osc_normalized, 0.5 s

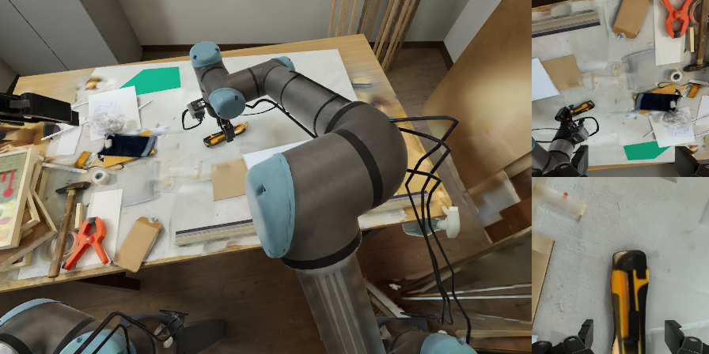R 644 160 26, 0 0 -100, 88 47 0, 75. L 370 363 427, 49 -1 -87, 1 100 -1, 87. Camera 95 -1 755, 46 2 -89, 1 -100 -2

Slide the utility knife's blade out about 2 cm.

[-0.051, -0.039, 0.164, 0.002, -0.004, 0.000, -1.00, 0.000, 0.000, 0.000, 0.000, 0.000, 0.000, -1.00]
